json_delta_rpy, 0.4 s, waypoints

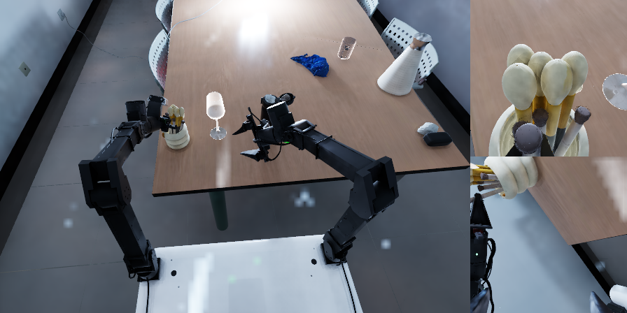R 346 -24 202, 26 78 -57, -61 -32 -72, 69. L 526 251 156, 73 -35 -59, -41 -91 2, 10. Camera -179 22 881, 57 -3 -82, -8 -100 -2

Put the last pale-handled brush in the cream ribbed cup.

{"right": {"rotation": {"roll": 0.0, "pitch": 0.1, "yaw": -0.1}}, "left": {"position": {"x": -2.1, "y": 2.3, "z": -19.0}, "rotation": {"roll": 0.1, "pitch": -1.5, "yaw": -0.5}, "grip": 0.00}}
